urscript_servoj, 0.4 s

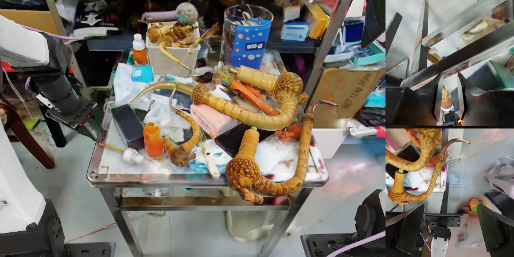R joints -10 86 110 -88 -6 -10, 276 -328 304, 44 2 -90, 3 -100 -1, 87. L joints 6 104 61 -40 5 -52, 318 278 17, 15 -8 -99, 83 -54 17, 23. Camera -159 51 550, 67 -4 -74, -4 -100 2
servoj([-0.1776, 1.5060, 1.9187, -1.5345, -0.1055, -0.1802]) # right
rq_move(0) # right
servoj([0.1032, 1.8146, 1.0714, -0.6938, 0.0947, -0.9030]) # left
rq_move(188) # left

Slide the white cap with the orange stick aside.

servoj([0.1056, 1.8103, 1.0756, -0.7109, 0.1041, -0.8992]) # left
rq_move(185) # left
